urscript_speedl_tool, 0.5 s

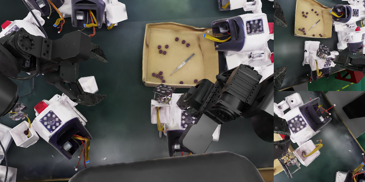R 130 726 83, -19 98 -1, -82 -15 56, 9. L -72 679 149, 62 78 -6, -2 -5 -100, 84. Camera 979, 0 98 18, 100 0 0

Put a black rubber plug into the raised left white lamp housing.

speedl(in_tool([0.062, 0.038, -0.009, 0.02, 0.04, -0.19]), a=5) # right
rq_move(241) # right
speedl(in_tool([0.000, 0.000, 0.000, 0.00, 0.00, 0.00]), a=5) # left
rq_move(29) # left
